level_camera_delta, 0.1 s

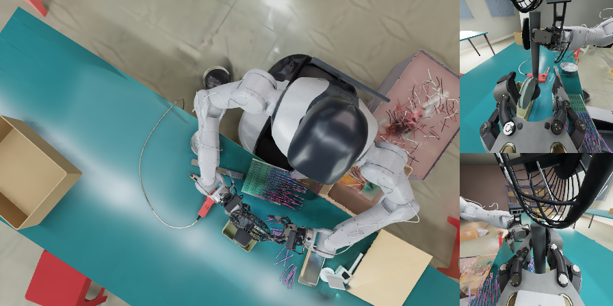R 87 1327 -194, 67 -30 -68, -71 0 -70, 20. L 155 1392 -202, -96 3 27, 27 0 96, 68. Camera 1649, 0 100 6, 100 0 0

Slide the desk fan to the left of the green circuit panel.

R499500500500500498480 L481502506499500496493
